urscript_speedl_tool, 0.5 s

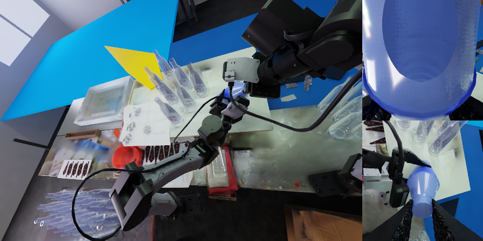R 49 373 278, -40 82 40, 25 -32 91, 30. L 0 476 328, 40 6 91, 74 57 -37, 67. Camera 702, -35 82 46, 92 39 0

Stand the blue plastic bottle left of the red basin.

speedl(in_tool([0.000, 0.002, -0.001, -0.01, 0.00, 1.58]), a=5) # right
rq_move(192) # right
speedl(in_tool([-0.002, -0.002, 0.000, 0.00, 0.00, -0.01]), a=5) # left
rq_move(182) # left
